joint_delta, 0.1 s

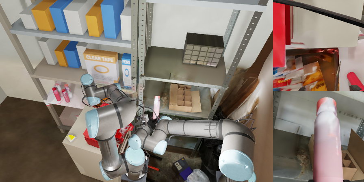R joints 164 -69 100 -115 -156 -104, 267 216 240, 87 -30 -40, -16 -93 34, 38. L joints 122 -84 114 -143 -98 36, 438 694 183, 40 9 -91, 6 99 13, 60. Camera -478 212 1297, 67 12 -74, 17 -98 0

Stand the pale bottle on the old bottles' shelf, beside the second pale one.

R500500500500500500481 L437458503641390539501
